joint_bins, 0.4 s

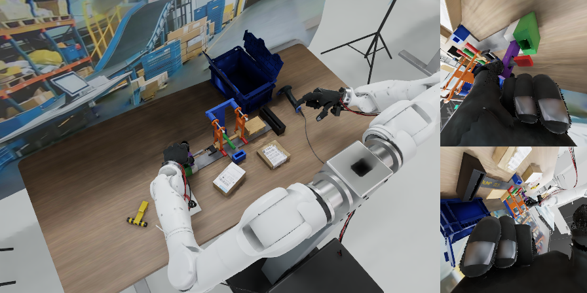R joints -79 -2 31 -96 -16 -48 -44, 307 -267 216, -23 93 -29, -96 -26 -8, 73, tips -45 -97 194, -37 -195 194, -19 -128 102, 4 -122 105, 16 -120 95. L joints 79 -42 -61 -86 27 -19 -8, 476 185 113, -4 -72 -69, 100 -4 -1, 17, tips -13 119 192, -17 152 194, -21 118 118, -1 114 120, 10 115 110. Camera -109 453 1187, 43 -31 -85, -58 -81 0

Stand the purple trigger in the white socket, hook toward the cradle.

128 128 128 128 128 128 128 198 128 128 128 128 128 128 128 128 128 128 128 128 128 128 128 127 124 130 135 132 125 132 0 128 128 128 128 128 128 128 128 128 128 128 128 128 128 128
